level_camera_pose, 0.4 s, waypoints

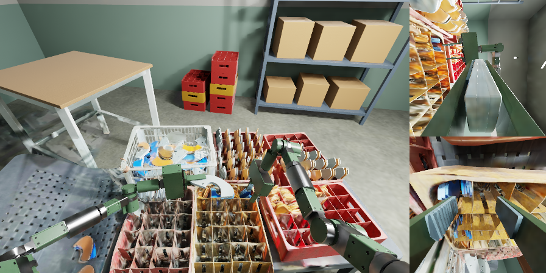R 207 768 542, -24 97 -10, 7 -9 -99, 57. L -12 613 508, 98 2 18, 2 -100 1, 12. Base. Camera 908, 0 62 79, 100 1 0
R552692385476597490507491401057 L497653377598502518502400501012 B500500500

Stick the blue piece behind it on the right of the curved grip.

R552694386476597490507491401057 L498651377598501518501400499000
